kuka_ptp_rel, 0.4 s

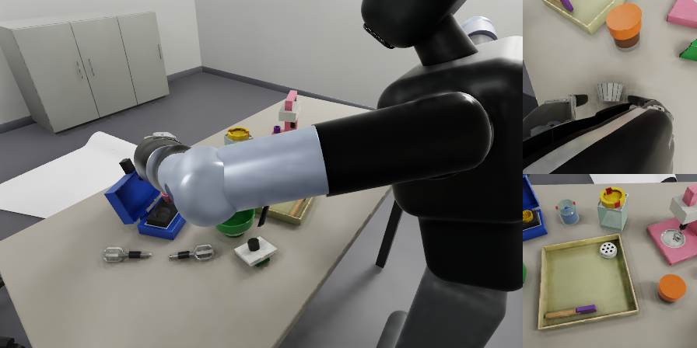R joints -34 -98 67 -132 -63 19 -39, 198 -220 32, 26 68 -69, 80 -55 -25, 51, tips 1 10 146, -9 78 134, -10 40 76, -28 43 76, -45 48 72. L joints -81 54 -64 -59 -16 0 -37, 473 256 62, 0 0 -100, 92 -40 0, 33, tips -21 15 141, -11 65 127, 0 49 79, 16 48 69, 34 54 70. Camera -32 591 496, 49 -67 -56, -81 -59 0

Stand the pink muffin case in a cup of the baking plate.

R: GRIP(57.2)
L: PTP_REL {A1 0.12, A2 -0.76, A3 -0.23, A4 0.90, A5 -0.19, A6 -0.12, A7 0.42}
L: GRIP(0.0)
